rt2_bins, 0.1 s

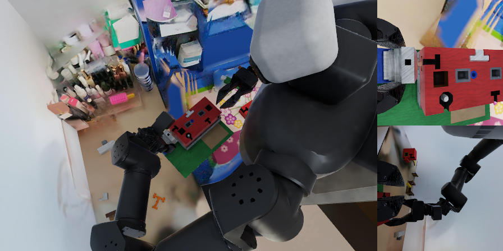R 200 -70 217, 25 97 0, 97 -25 0, 15. L 328 101 42, -13 -44 -89, -96 29 -1, 52. Camera 111 304 1000, 17 -30 -94, -86 -51 0

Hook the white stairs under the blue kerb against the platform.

0 128 128 128 128 128 128 212 128 128 127 133 127 128 223
